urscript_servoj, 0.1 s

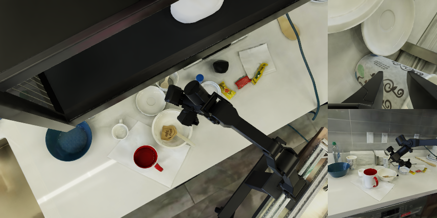R joints 0 121 109 -37 -9 -109, 566 22 114, 65 15 -74, 68 31 66, 21. Camera 466 217 1358, 8 -11 -99, -78 -62 0
servoj([-0.0044, 2.1123, 1.9025, -0.6428, -0.1507, -1.8976])
rq_move(193)

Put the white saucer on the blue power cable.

servoj([-0.0171, 2.2690, 2.0948, -0.8166, -0.2156, -2.1100])
rq_move(192)
